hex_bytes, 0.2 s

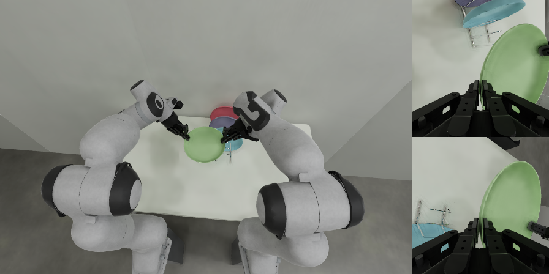R 67 922 526, -60 79 -12, -78 -61 -14, 7. L -116 924 547, 50 84 -22, 77 -54 -34, 5. Camera 1181, -2 86 51, 100 2 0

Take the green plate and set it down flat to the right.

8008008007F88037EAFFF8017F98058048087FEF50
